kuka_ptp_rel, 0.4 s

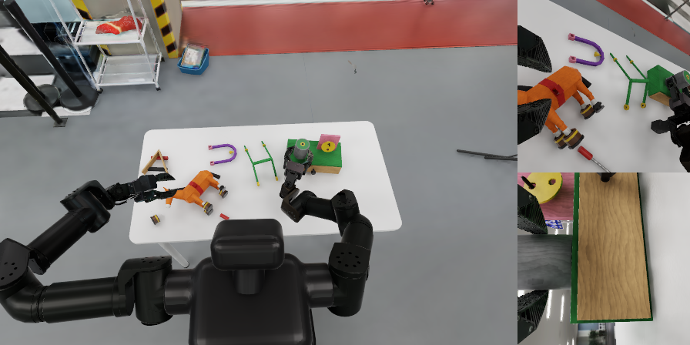R joints -57 -26 106 -63 100 40 64, 656 -240 110, 92 -35 -16, 36 93 0, 64. L joints -35 99 -52 -121 38 1 -30, 423 294 230, 45 -57 -69, -89 -26 -37, 33. Camera -96 -15 1280, 47 -2 -88, -3 -100 0

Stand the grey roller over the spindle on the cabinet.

R: PTP_REL {A1 0.02, A2 -0.01, A3 -0.13, A4 0.01, A5 0.08, A6 -0.10, A7 0.00}
R: GRIP(83.8)
L: GRIP(33.9)
